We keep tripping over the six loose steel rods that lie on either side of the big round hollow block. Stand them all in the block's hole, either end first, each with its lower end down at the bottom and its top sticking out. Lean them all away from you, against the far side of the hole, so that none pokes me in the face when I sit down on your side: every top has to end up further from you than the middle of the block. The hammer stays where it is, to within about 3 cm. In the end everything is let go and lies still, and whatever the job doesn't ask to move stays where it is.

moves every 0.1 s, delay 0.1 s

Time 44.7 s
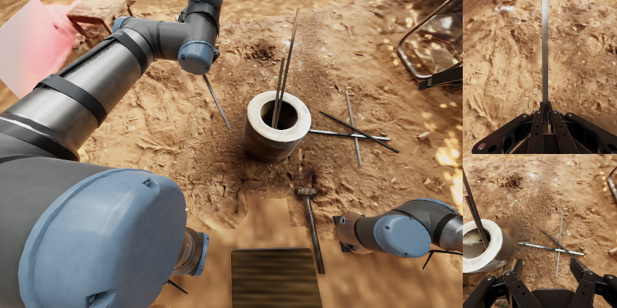C566 R637585338497587549600502504087 L469614393480590538589500546010

L591424494524518509490
L594428493525518509490
L598434492526518508490
L601439492527518507490
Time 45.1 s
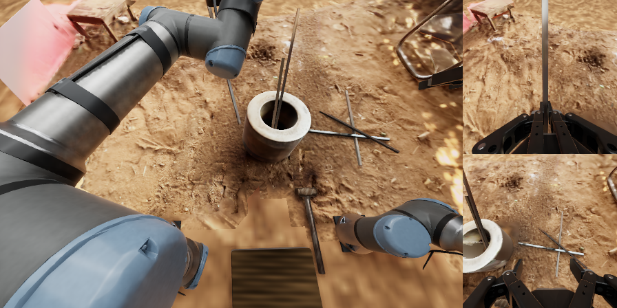C566 R637585338497587549600502504087 L490596392480579558595500533010

L605447492528518506490
L607452492528518505490
L604459491527517504490
L599465491526516503490
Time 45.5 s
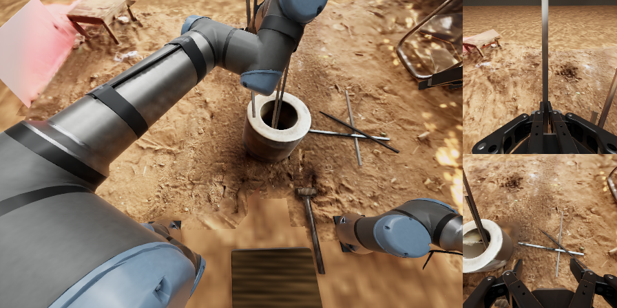C566 R637585338497587549600502504087 L515583390486563576598500518010

L584473492522514502490
L570479493518511501490
L548485495512508501490
L530490496508505500490
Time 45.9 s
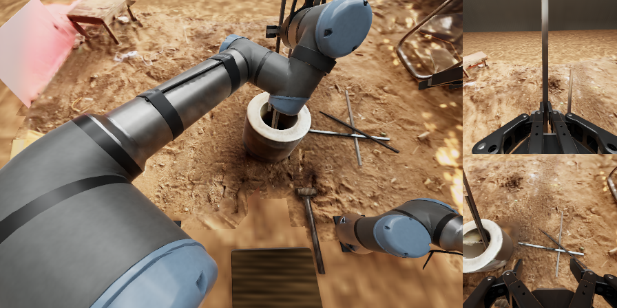C566 R637585338497587549600502504087 L536577389495547588600500506010

L517493498504503500490
L508495498
L504496499
L502497499
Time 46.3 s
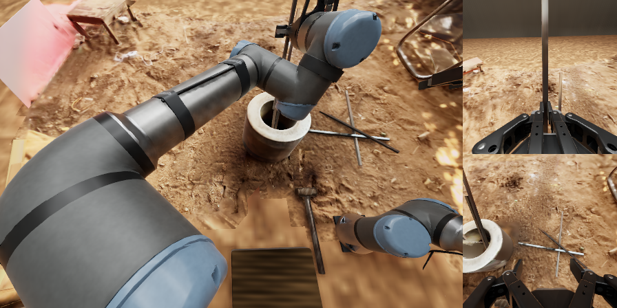C566 R637585338497587549600502504087 L542575388498543590600501502010

L501497500
L501498500
hold
hold
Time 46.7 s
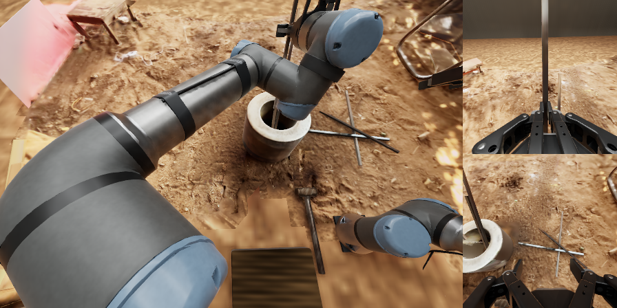C566 R637585338497587549600502504087 L542574388498543590600500502010

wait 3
L499517499
L498533497498500500490
L498560495497500500490
L497582492495500500490
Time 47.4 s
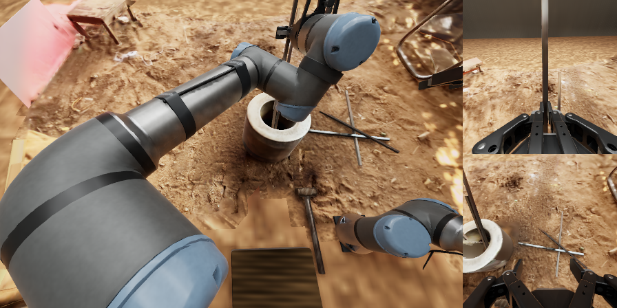C566 R637585338497587549600502504087 L542577388498543590600500502010

L497597489494501500490
L496606487493501500490
L496607484493501500490
L496606482493501500490
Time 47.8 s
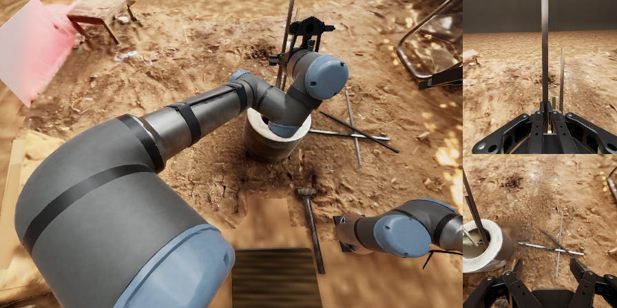C566 R637585338497587549600502504087 L542599386499547588600500501010

L496593481494501500490
L497581481494500500490
L498564482495500500490
L499552483496500500490
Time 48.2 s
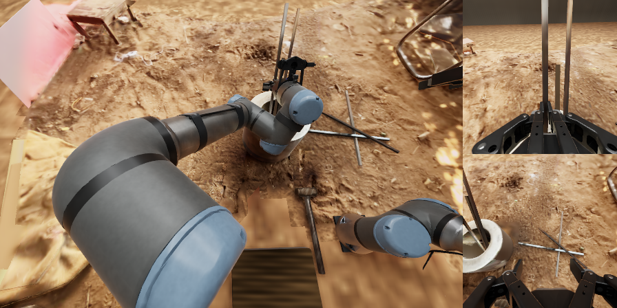C566 R637585338497587549600502504087 L541622382499552585600500501010

L499539486
L499529487
L499519491
L500512494
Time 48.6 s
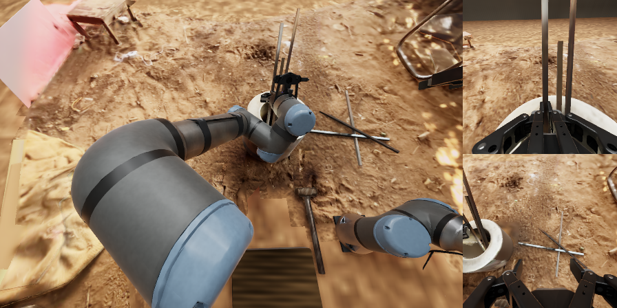C566 R637585338497587549600502504087 L541632378499554584600500501010

L499507497499500500514
L499505498499500500509
L499504499499500500509
L500503499499500500509
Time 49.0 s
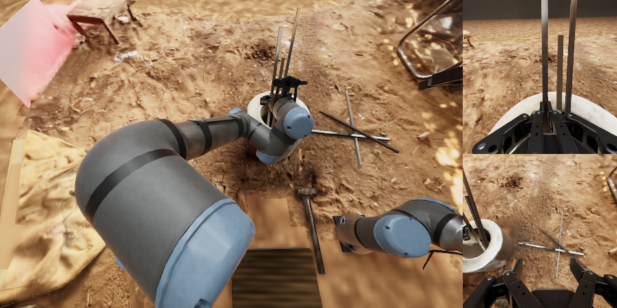C566 R637585338497587549600502504087 L541634377499554584600500501011

L499502499500500500507
hold
hold
hold
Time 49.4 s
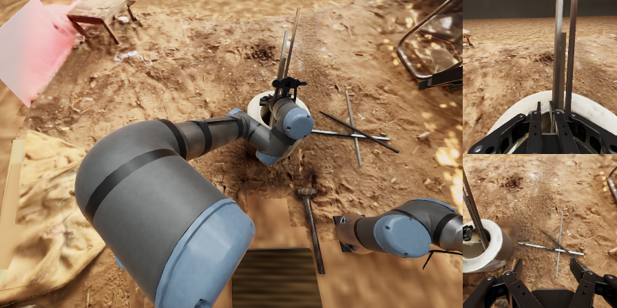C566 R637585338497587549600502504087 L541634377499555584600500501019

hold
hold
R503512505498496500494 L499490494
R507525510496493500494 L497480488
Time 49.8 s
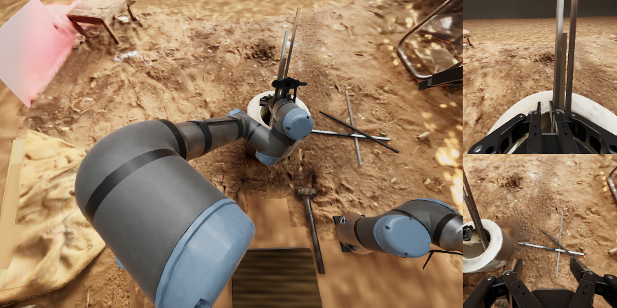C566 R637585338496587549600502504087 L541634377499555584600500501019

R513549521492486499484 L484464476498500500507
R519570529488481498484 L472450466497500500507
R523587536486476497479 L451446461494500500518
R526598540484473496480 L435446460493500500518
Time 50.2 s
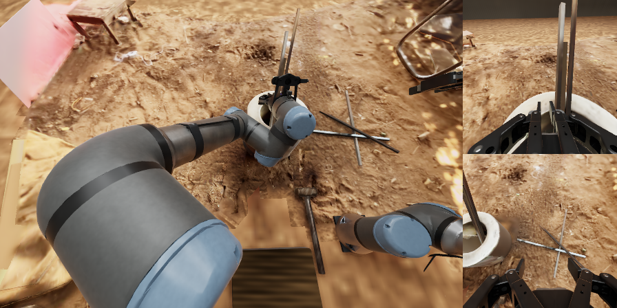C566 R639594342493590544599501514076 L537627372499555583600500501021

R528604542484472495479 L420453462491500500526
R529607542484471494480 L411460465491500500523
R529609541484471493482 L404467468490499500529
R529609541485471493482 L401472470490499500524
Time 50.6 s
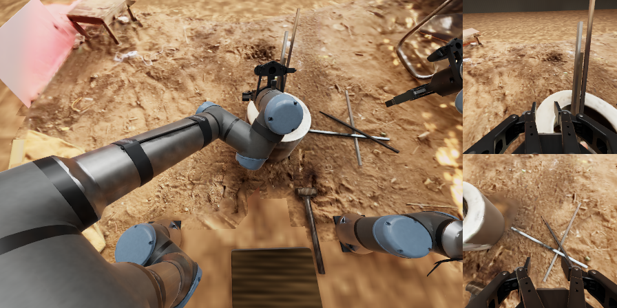C566 R645615351489594531594500533060 L522616365499560580600500501037

R529610540486472492484 L399475472490499500529
R528611539486472492485 L398476472489499500524
R526605537488474491489 L398476472489500499526
R525601534489476491490 L398475472489500499521
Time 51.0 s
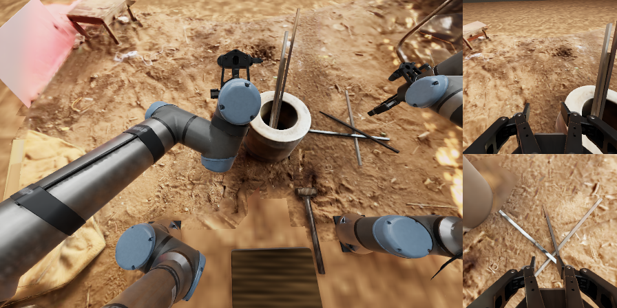C566 R652645363490598514582500557039 L495608357498567574600501502064

R520586528492481492500 L405475472490500499519
R516572522493484494500 L413476473491500499514
R511549515496490496500 L428478476493500499509
R507531509497494498500 L442481479494500500505
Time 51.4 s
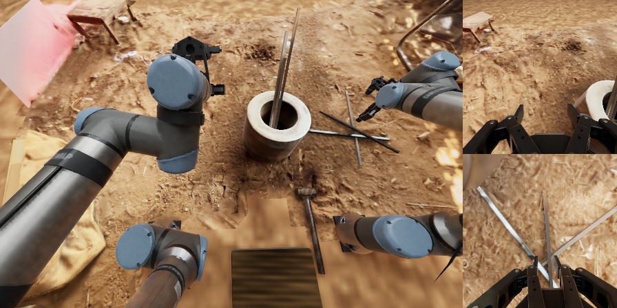C566 R657666370495600505571500571032 L471602351498574568600500502083

R504517505499497499500 L461486485496500500500
R502508503 L476491490
R501504502 L488493495
R501502501 L495496497
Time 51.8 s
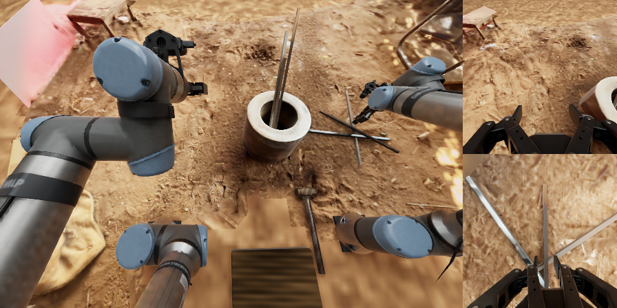C566 R658672371496600504568500573032 L460599347498576565600501502087

L498497499
L499498499
hold
hold
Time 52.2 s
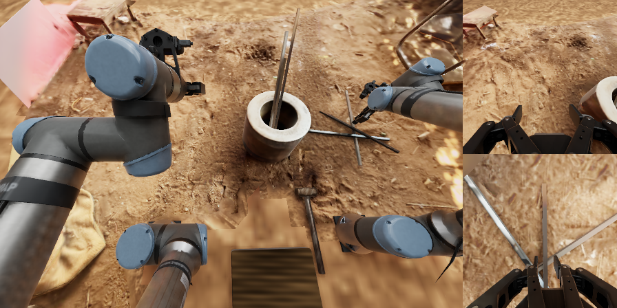C566 R659672372496600504568500573032 L459599347498576564600501502087

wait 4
R501507499496500496500
R502514499493500492500
R502523500491500490500
R502530501490499489500
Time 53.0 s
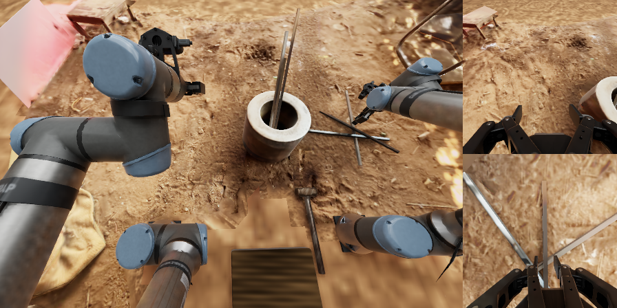C566 R659674371499600501568500573032 L459598347498576565600500502087

R501531501493499492500
R500531501495499495500
R500526501497500497500
R500523501
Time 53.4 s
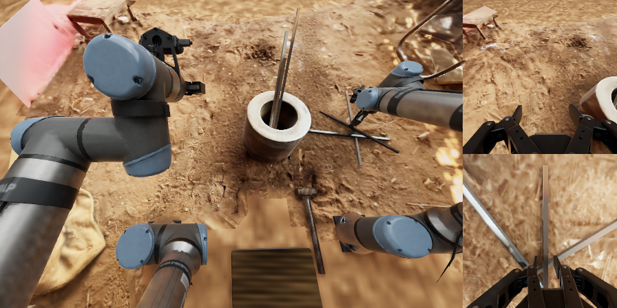C566 R659681371506600495568500574032 L459598347498576565600500502087

R500516500
R500511500
R499506500
R499504500
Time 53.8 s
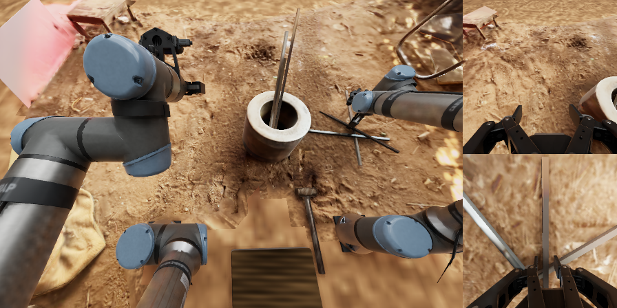C566 R660685371507600494568500573032 L459598347498576565600500502087

R499502500
hold
hold
hold
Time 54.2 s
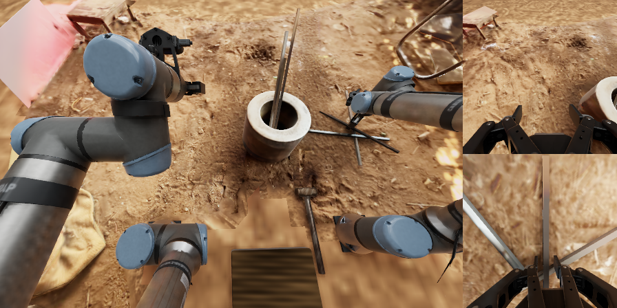C566 R659685371507600493568500573032 L459598347498576565600500502087

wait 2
R500500500500500500467
R500500500500500500467
R500500500500500500467
hold
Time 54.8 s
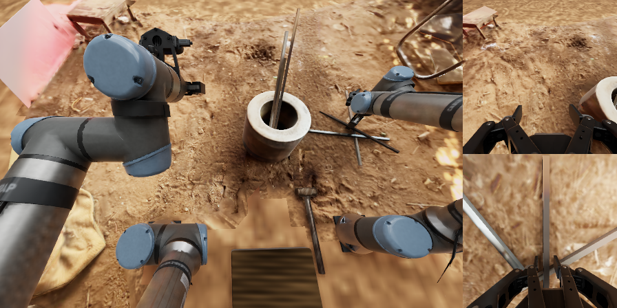C566 R659685371507600493568500573025 L459598347498576565600500502087

R500500500500500500482
R500500499500500500489
R500500499500500500489
R499490500501500500489
R498481500
R491458501503502503490
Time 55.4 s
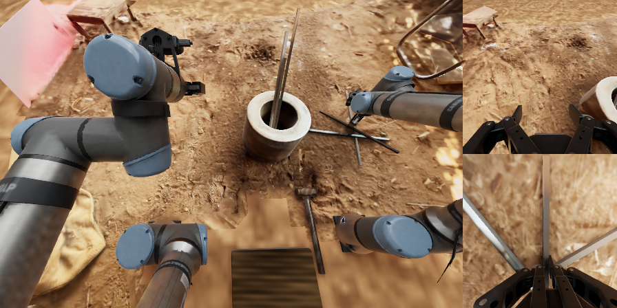C566 R659685371507600493568500573010 L459598347498576564600500502087

R483438503505504505490
R472419506508507508490
R463407507510510510490
R455400508512512511490
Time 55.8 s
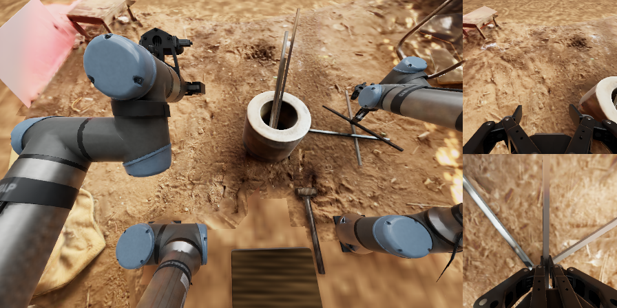C566 R656673372503600496570500571010 L459598347498576564600500502087

R449397508514513513490
R445396508516514513490
R442396508517515514490
R439397509519515514490
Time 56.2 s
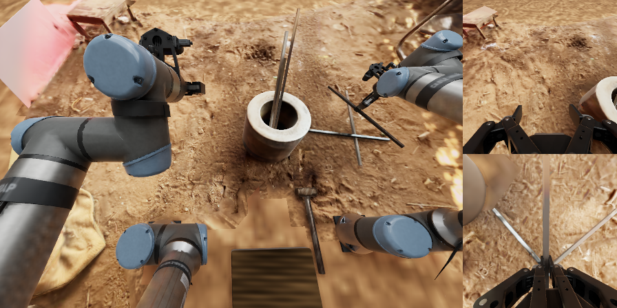C566 R644649374494600508577500563010 L459598347498576564600500502087

R436398509520516514490
R432401510521516513490
R428403510522517513490
R423407511524517513490
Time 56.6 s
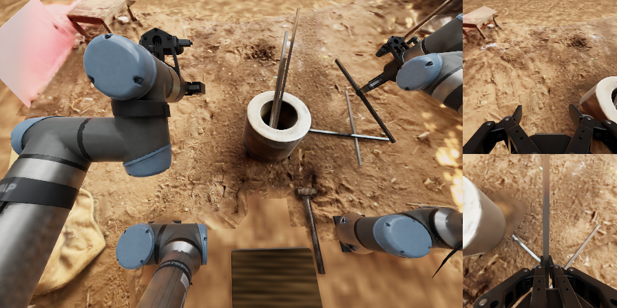C566 R629626376485596525585500553010 L459598347498576564600500502087

R420411512526518513490
R414417512528518513490
R410423512529519513490
R406429512530519512490
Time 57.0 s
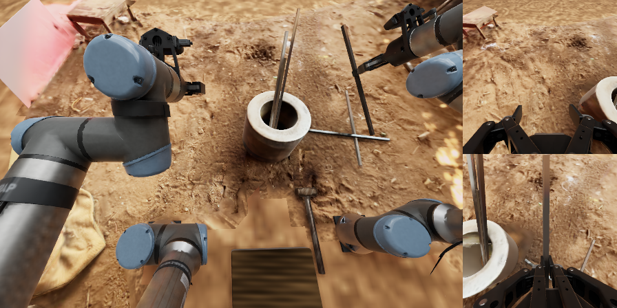C566 R610605379482587546592499539010 L459598347498576564600500502087

R402434512531520511490
R399441513532520510490
R396445513533520509490
R399453512533518508490
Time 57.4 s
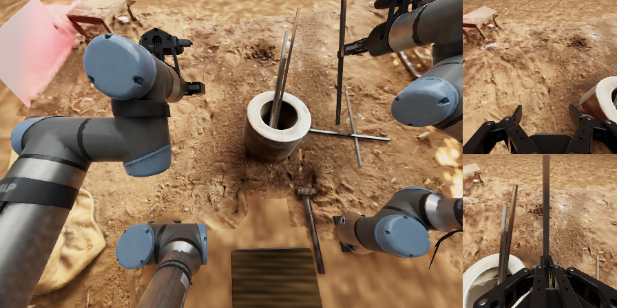C566 R586589383485570569597498523010 L459598347498576564600500502087

R403461511531517506490
R417470508527514505490
R430477506522512503490
R452483503515509503490
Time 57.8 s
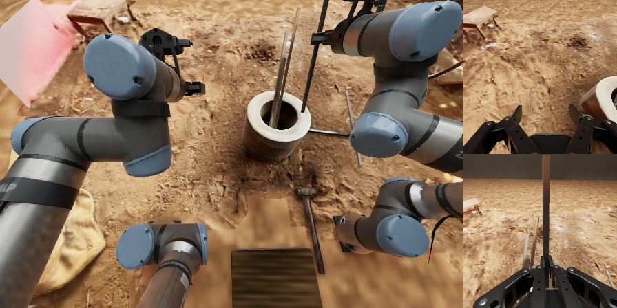C566 R566580386492552585599498510010 L459598347498576564600500502087

R470489502510506502490
R484493501505503501490
R492496500503501501490
R496497500
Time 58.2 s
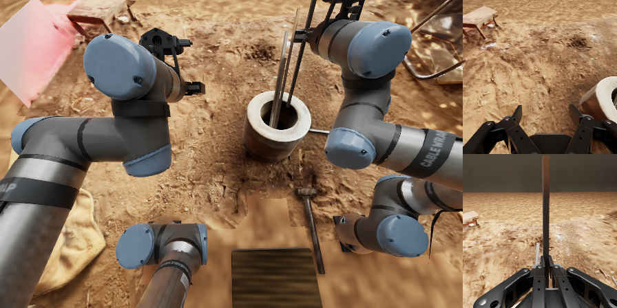C566 R554577387498541591600499503010 L459598347498576564600500502087

R498497500
R499498500
hold
hold
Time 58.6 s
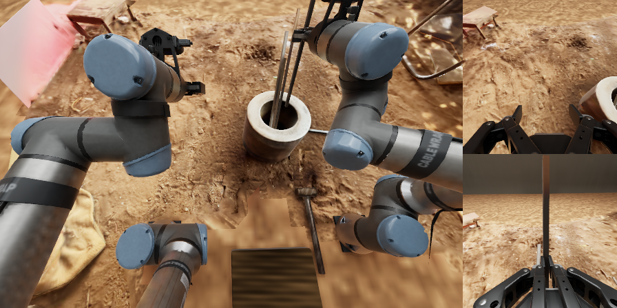C566 R554576387497540592600500503010 L459598347498576564600500502087

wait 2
R503516499499502500490
R505532497498503500490
R508559493496506500490
R510581490495508500490
R511596487494509500490
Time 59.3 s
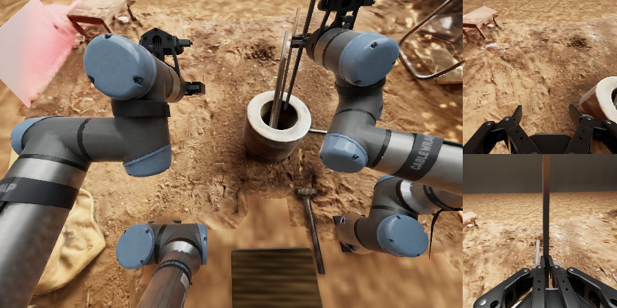C566 R554583386499541591600500501010 L459598347498576564600500502087

R512606485493509500490
R512607482493509500490
R511605480493508500490
R509593480494506500490
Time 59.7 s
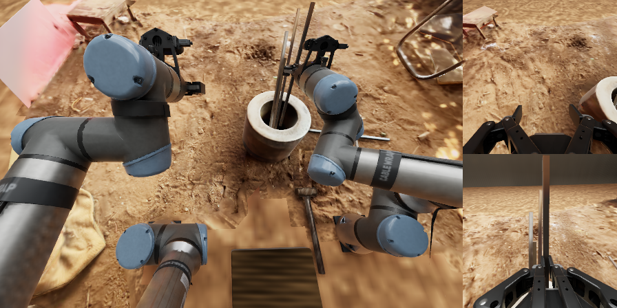C566 R557607383506546589600500493010 L459598347498576564600500502087

R507580480495505500490
R505564482496503500490
R503551484496502500490
R502538486497501500490
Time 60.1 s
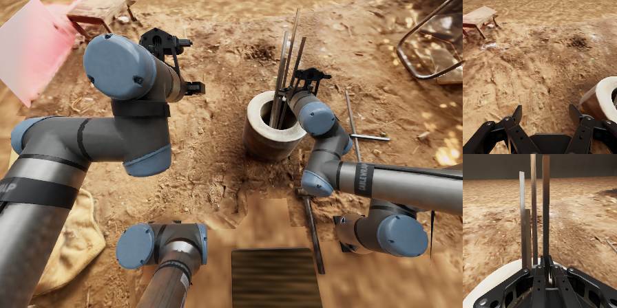C566 R558627378510550586599500489010 L459598347498576564600500502087

R501529488
R500520491
R500513494
R500508497499500500514
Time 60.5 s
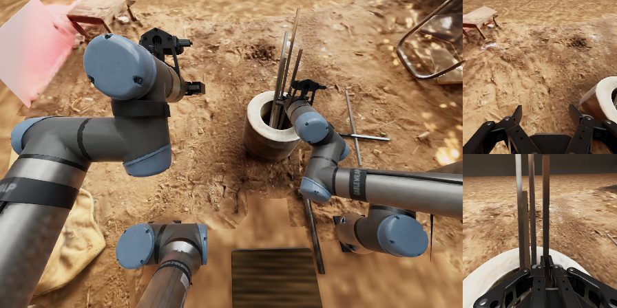C566 R559634375510552585599500488010 L459598347498576564600500502087

R501505498499500500508
R501504499499500500508
R501503499500500500508
R501502500
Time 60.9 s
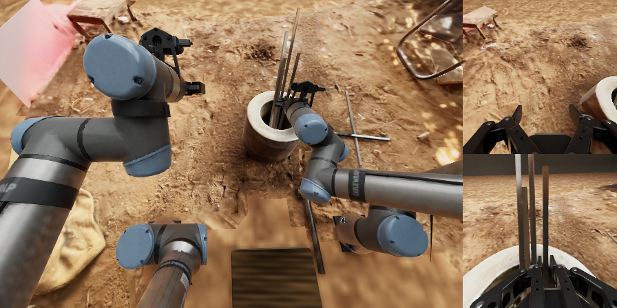C566 R559635375510552585599500488019 L459598347498576564600500502087

hold
hold
hold
R503488493499499500500
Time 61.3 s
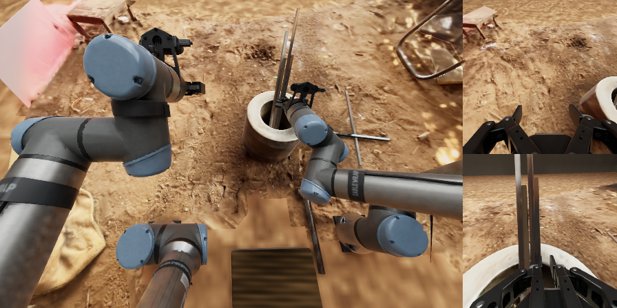C566 R559636375510552585599500488018 L459598347498576564600500502087

R506476486498497500500
R522463477493488500500
R537455471488480500500
R552458472483472499500
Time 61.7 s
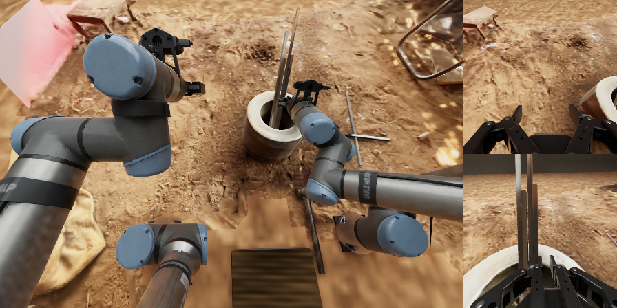C566 R561632372507554584600500492018 L459598347498576564600500502087

R562464475480467499500
R567474480479463497505
R570480484478462496505
R571486487479461495507
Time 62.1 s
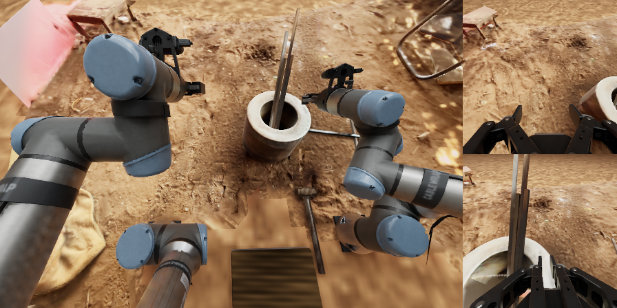C566 R575624367489568573599498517018 L459598347498576564600500502087

R572488490479461494507
R573494492480461492500
R574498493480461490500
R574507494481461488500
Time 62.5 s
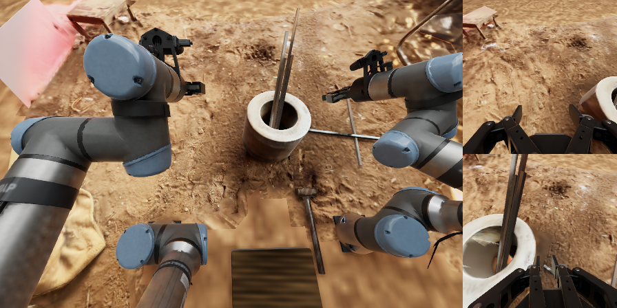C566 R592622364473581552588498548025 L459598347498576564600500502087

R574514494482461487500
R575526494483461486500
R575537494484461484500
R575554494486461483505
